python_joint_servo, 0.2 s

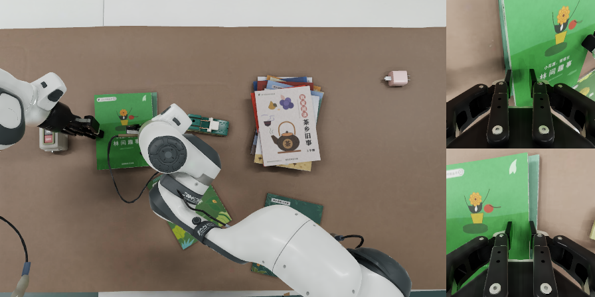R joints 36 55 14 -64 -18 145 55, 614 222 37, 33 33 -88, 5 -94 -34, 26. L joints -3 23 3 -102 -24 110 16, 589 368 61, -20 -38 -91, 2 -93 38, 26. Camera 455 11 861, 11 0 -99, -1 -100 0
right.servo_j([0.620, 0.955, 0.239, -1.123, -0.315, 2.535, 0.966])
right.gripper.move(0.026)
left.servo_j([-0.056, 0.397, 0.060, -1.784, -0.425, 1.916, 0.286])
left.gripper.move(0.026)

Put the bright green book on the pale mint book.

right.servo_j([0.632, 0.975, 0.261, -1.075, -0.306, 2.554, 0.953])
left.servo_j([-0.065, 0.449, 0.035, -1.751, -0.463, 1.937, 0.297])
